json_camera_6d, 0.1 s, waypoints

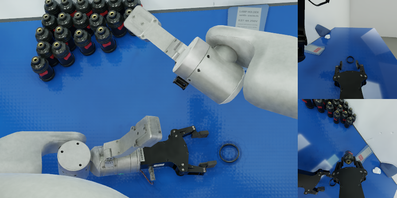R 78 -66 847, -3 -11 99, 58 -81 -8, 39. L 110 100 860, 97 -8 22, 18 87 -47, 57. Camera 861, -19 -44 -88
{"right": {"position": [0.078, -0.066, 0.847], "rotation": [-0.815, -0.572, -0.087, 0.578, -0.812, -0.078], "gripper": 0.039}, "left": {"position": [0.110, 0.100, 0.860], "rotation": [0.150, -0.493, -0.857, 0.180, 0.866, -0.467], "gripper": 0.057}}

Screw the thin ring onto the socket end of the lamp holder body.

{"right": {"position": [0.077, -0.067, 0.847], "rotation": [-0.816, -0.571, -0.089, 0.577, -0.813, -0.082], "gripper": 0.000}, "left": {"position": [0.116, 0.100, 0.861], "rotation": [0.151, -0.491, -0.858, 0.181, 0.867, -0.464], "gripper": 0.058}}
